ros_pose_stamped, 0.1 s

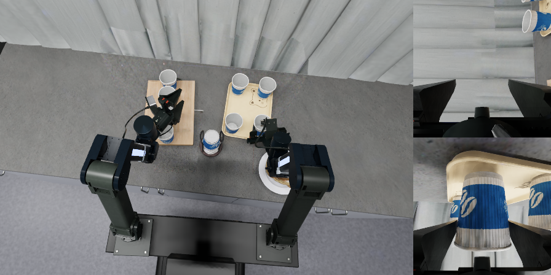R 439 -222 87, 86 16 -49, -19 98 -1, 72. L 463 117 256, 86 -52 0, -1 -1 -100, 82. Camera 56 6 1002, 33 1 -94, 6 -100 1
right_pose: {position: {x: 0.4386, y: -0.2216, z: 0.0872}, orientation: {x: -0.083, y: 0.860, z: 0.044, w: 0.501}}
right_gripper: {position: 0.0716}
left_pose: {position: {x: 0.4626, y: 0.1165, z: 0.2556}, orientation: {x: -0.352, y: 0.613, z: -0.619, w: 0.344}}
left_gripper: {position: 0.0822}

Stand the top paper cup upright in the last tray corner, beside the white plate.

right_pose: {position: {x: 0.4376, y: -0.2226, z: 0.0858}, orientation: {x: -0.079, y: 0.861, z: 0.045, w: 0.501}}
right_gripper: {position: 0.0694}
left_gripper: {position: 0.0838}
